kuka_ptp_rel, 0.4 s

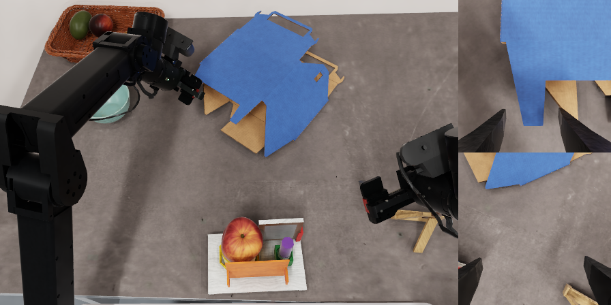R joints 17 51 50 -48 -4 -5, 249 -222 192, 59 25 -77, 39 -92 0, 86. L joints -15 132 113 -41 13 22, 538 131 78, 40 -34 -85, -63 -77 1, 45. Camera -1 1 710, 50 5 -87, 0 -100 -5

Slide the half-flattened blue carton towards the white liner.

R: GRIP(86.4)
L: PTP_REL {A1 -0.42, A2 2.00, A3 0.98, A4 1.05, A5 -0.21, A6 -0.34}
L: GRIP(43.7)
